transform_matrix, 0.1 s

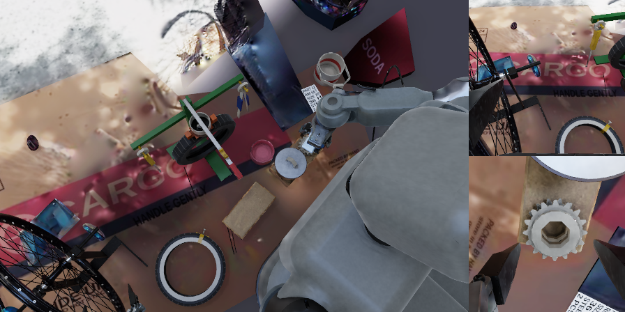R 191 -277 128, 0 0 -100, 98 18 0, 70. L 300 451 519, 75 -31 -58, -38 -92 -1, 101. Camera 152 191 1365, 17 -19 -97, -75 -66 0
right matrix: -0.177 0.984 0.001 0.191 0.984 0.177 0.000 -0.277 0.000 0.001 -1.000 0.128; gripper: 0.070
left matrix: 0.538 -0.381 0.751 0.300 -0.227 -0.924 -0.307 0.451 0.812 -0.006 -0.584 0.519; gripper: 0.101

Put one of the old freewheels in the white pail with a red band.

right matrix: -0.177 0.984 0.003 0.191 0.984 0.177 0.001 -0.278 0.000 0.003 -1.000 0.111
